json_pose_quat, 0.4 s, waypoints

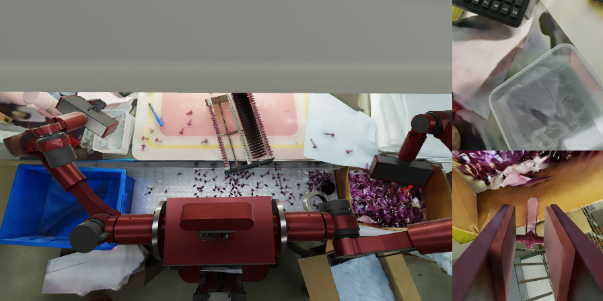R 136 -608 200, -64 -3 -77, -26 -94 25, 17. L 448 413 279, 58 -2 -81, -50 -80 -34, 92. Base. Camera 65 -20 1036, 28 0 -96, -2 -100 0
{"right": {"position": [0.136, -0.608, 0.200], "rotation": [0.074, 0.926, -0.164, -0.331], "gripper": 0.017}, "left": {"position": [0.448, 0.413, 0.279], "rotation": [0.088, -0.901, 0.307, -0.293], "gripper": 0.092}, "base": [0.000, 0.000, 0.000]}

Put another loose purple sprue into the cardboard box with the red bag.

{"right": {"position": [0.139, -0.609, 0.090], "rotation": [0.007, 0.985, 0.047, -0.167], "gripper": 0.000}, "base": [0.000, 0.000, 0.003]}
